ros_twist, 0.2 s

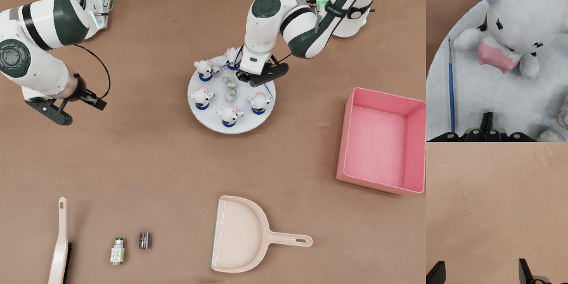R 432 -356 219, -26 0 -97, -52 -85 14, 77. L 305 145 90, 1 0 -100, 42 -91 1, 1. Camera 871 32 1047, -34 -2 -94, 0 100 -2

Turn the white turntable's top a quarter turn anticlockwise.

right_twist: {linear: {x: 0.000, y: 0.000, z: 0.000}, angular: {x: 0.00, y: 0.00, z: 0.00}}
right_gripper: {position: 0.078}
left_twist: {linear: {x: 0.000, y: -0.001, z: -0.018}, angular: {x: 0.00, y: 0.00, z: 0.00}}
left_gripper: {position: 0.000}
